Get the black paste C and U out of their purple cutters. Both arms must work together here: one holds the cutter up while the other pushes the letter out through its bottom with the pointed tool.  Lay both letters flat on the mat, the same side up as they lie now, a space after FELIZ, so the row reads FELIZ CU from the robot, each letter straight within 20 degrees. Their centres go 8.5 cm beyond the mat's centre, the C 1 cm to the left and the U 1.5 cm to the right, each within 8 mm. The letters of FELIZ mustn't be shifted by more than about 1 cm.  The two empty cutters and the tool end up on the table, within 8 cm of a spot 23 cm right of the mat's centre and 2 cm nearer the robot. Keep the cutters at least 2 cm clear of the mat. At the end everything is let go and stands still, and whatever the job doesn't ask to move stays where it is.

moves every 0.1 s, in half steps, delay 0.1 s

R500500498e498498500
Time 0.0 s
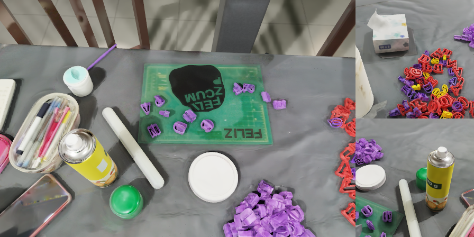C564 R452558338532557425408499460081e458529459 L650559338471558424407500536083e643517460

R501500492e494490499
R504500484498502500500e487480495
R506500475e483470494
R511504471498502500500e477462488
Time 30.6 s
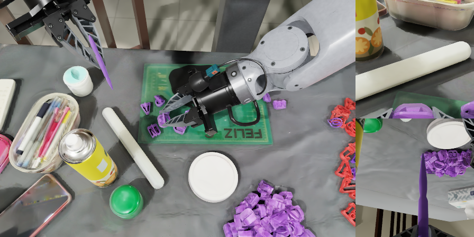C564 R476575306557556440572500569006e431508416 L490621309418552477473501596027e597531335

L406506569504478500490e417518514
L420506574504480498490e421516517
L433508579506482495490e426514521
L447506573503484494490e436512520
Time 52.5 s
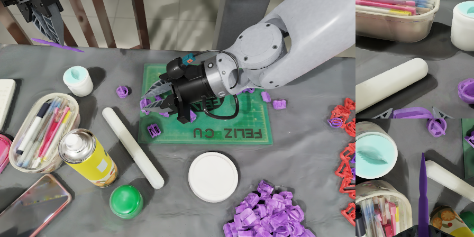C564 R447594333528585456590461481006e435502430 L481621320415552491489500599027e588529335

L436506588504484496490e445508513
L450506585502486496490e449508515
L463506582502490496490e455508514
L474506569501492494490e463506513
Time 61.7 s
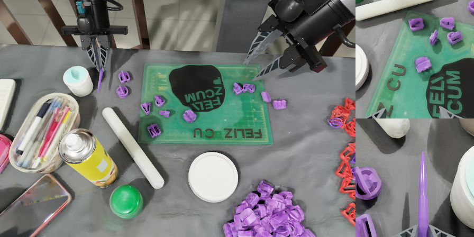C564 R457626341499582442400499501006e430506408 L536594318444581482470500595036e644519349

R502518500
R502516500
R502516500
R502516502
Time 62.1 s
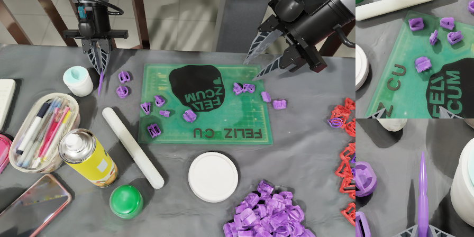C564 R456629341499582442400499501006e430508407 L536594318444581482470500595036e644519349

R504514502
R502512500
R502510500
R502508500
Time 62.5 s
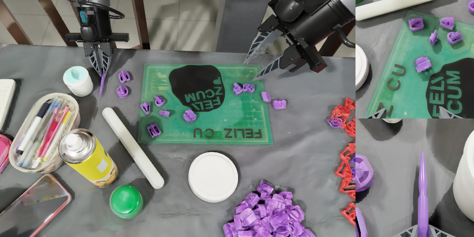C564 R456631341499582442400499501006e429510406 L536594318444581482470500595036e644519349

R502506500
R502504500
R502502500500500498514
R502502500500500498512
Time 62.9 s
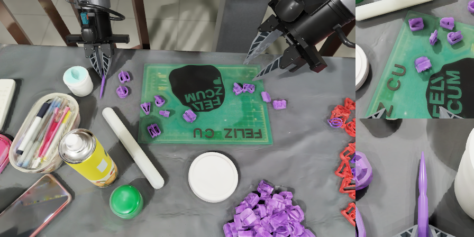C564 R457632341499582442400500500008e429511405 L536594318444581482470500595036e644519349

R502502500502500500509
hold
hold
hold
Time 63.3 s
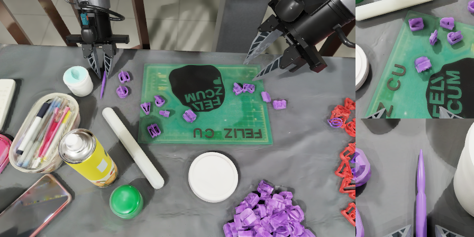C564 R456632342499582443400499500015e429511405 L536594318444581482470500595036e644519349

R502496498
R502496500
R500486500
R500476500
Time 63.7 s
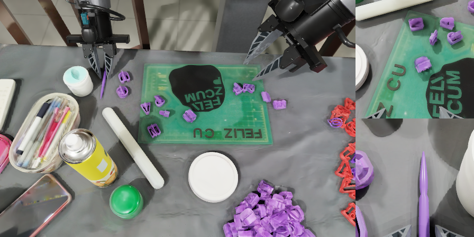C564 R457631342500582443400500500015e429510406 L536594318444581482470500595036e644519349

R498470498
R498470500
R496470500504500500500
R498470500508500499500
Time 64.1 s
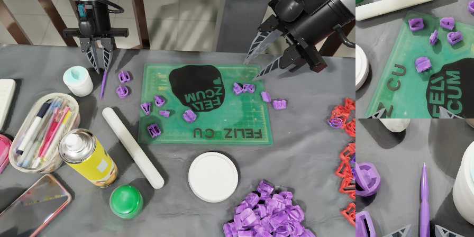C564 R457626342500583444400500500015e430505408 L536594318444581482470500595036e644519349

R496468498508500501500
R498468500510500501500
R498468500510500501500
R498468498508500501500
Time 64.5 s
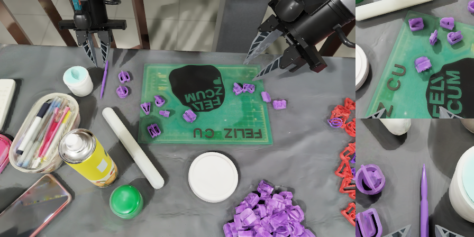C564 R457620343500587451400500500015e431500411 L536594318444581482470500595036e644519349

R496468498510500501500
R496468498510500501500
R498468496508500501500
R498470500510500499500
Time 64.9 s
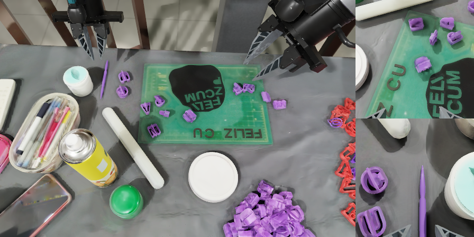C564 R457615343500591458400500501015e432496414 L536594318444581482470500595036e644519349

R498470500510500499500
R496468498510500501500
R498480498
R497492494
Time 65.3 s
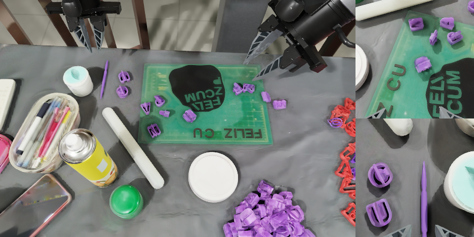C564 R457610343500593464400500501015e434494416 L536594318444581482470500595036e644519349

R498498500
hold
hold
hold
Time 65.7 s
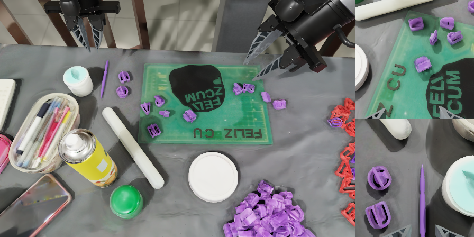C564 R457609343500593464400500501015e434494416 L536594318444581482470500595036e644519349

hold
hold
hold
hold
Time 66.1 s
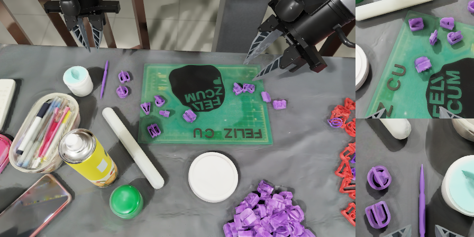C564 R457609343500593464400500501015e434494416 L536594318444581482470500595036e644519349

hold
hold
hold
hold
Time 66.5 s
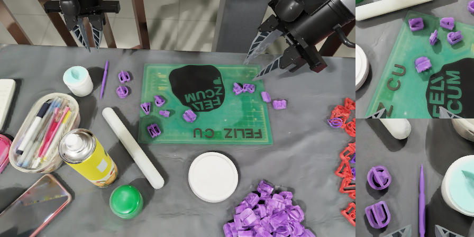C564 R457609343500593464400500501015e434494417 L536594318444581482470500595036e644519349

hold
hold
hold
hold
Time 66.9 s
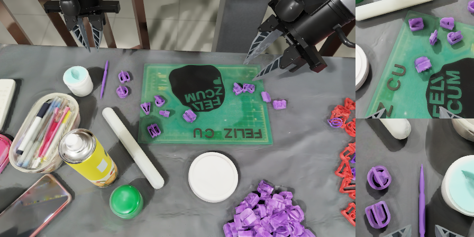C564 R457609343500593464400500501015e434494417 L536594318444581482470500595036e644519349

done
